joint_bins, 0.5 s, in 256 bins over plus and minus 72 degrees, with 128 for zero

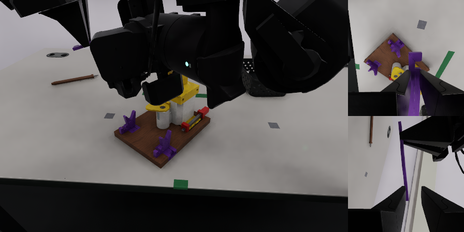R joints 76 102 39 53 40 -91, 206 74 230, 80 59 -9, -1 17 99, 21. L joints -26 80 67 -64 12 -127, 244 171 206, 7 -26 -96, 98 20 2, 13. Camera -110 -2 301, 80 2 -60, 4 -100 2

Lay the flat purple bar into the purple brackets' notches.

128 128 128 129 128 117 64 124 127 130 126 127 120 0
